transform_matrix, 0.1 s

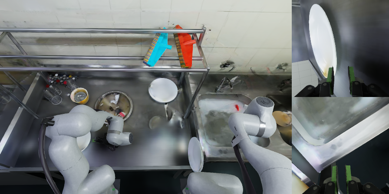R 291 -553 308, 0 -15 -99, -49 -86 14, 15. L 347 416 18, 14 85 -51, 4 -52 -85, 28. Camera -97 35 1250, 57 -1 -82, -1 -100 0
right matrix: 0.872 -0.490 -0.004 0.291 -0.484 -0.861 -0.153 -0.553 0.071 0.136 -0.988 0.308; gripper: 0.015
left matrix: 0.989 0.041 0.140 0.347 -0.099 -0.519 0.849 0.416 0.108 -0.854 -0.509 0.018; gripper: 0.028

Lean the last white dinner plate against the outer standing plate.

right matrix: 0.871 -0.491 0.002 0.290 -0.485 -0.862 -0.147 -0.550 0.074 0.127 -0.989 0.309
left matrix: 0.989 0.042 0.143 0.354 -0.101 -0.519 0.849 0.435 0.110 -0.854 -0.509 0.009; gripper: 0.027
